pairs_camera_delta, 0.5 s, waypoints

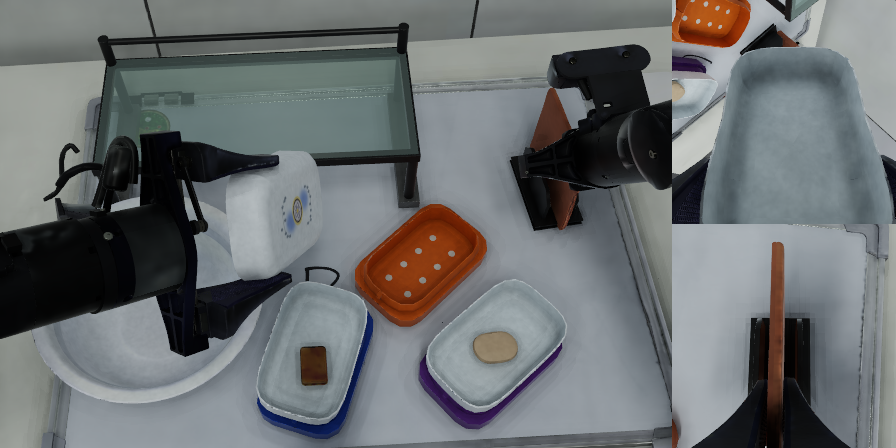R 229 -62 770, -8 0 100, 99 -14 8, 5. L -53 -2 552, 75 -21 63, -10 -97 -21, 77. Camera 729, -1 -52 -85

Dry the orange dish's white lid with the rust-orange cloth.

R: position x=+0 y=+0 z=+0 rotation rx=-0.1 ry=+0.0 rz=+0.0 grip=+24 | L: position x=+0 y=+0 z=+0 grip=-11
